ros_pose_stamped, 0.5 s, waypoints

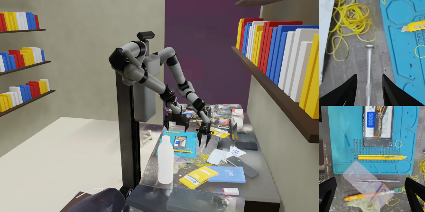R 305 -183 148, -7 26 -96, 98 22 -1, 90. L 439 -79 25, 0 -43 -90, -100 -2 0, 34. Base. Camera 653 -1325 725, -35 87 -34, 93 37 0
right_pose: {position: {x: 0.3050, y: -0.1828, z: 0.1479}, orientation: {x: -0.620, y: -0.773, z: -0.079, w: 0.108}}
right_gripper: {position: 0.0898}
left_pose: {position: {x: 0.4393, y: -0.0791, z: 0.0246}, orientation: {x: 0.696, y: -0.684, z: 0.154, w: 0.154}}
left_gripper: {position: 0.0335}
base: {forward: 0.0000, left: 0.0000, turn_left: 0.000}

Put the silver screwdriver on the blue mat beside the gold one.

right_pose: {position: {x: 0.3052, y: -0.1839, z: 0.1478}, orientation: {x: -0.620, y: -0.773, z: -0.080, w: 0.108}}
right_gripper: {position: 0.0900}
left_pose: {position: {x: 0.4385, y: -0.0841, z: 0.0152}, orientation: {x: 0.696, y: -0.684, z: 0.154, w: 0.155}}
left_gripper: {position: 0.0341}
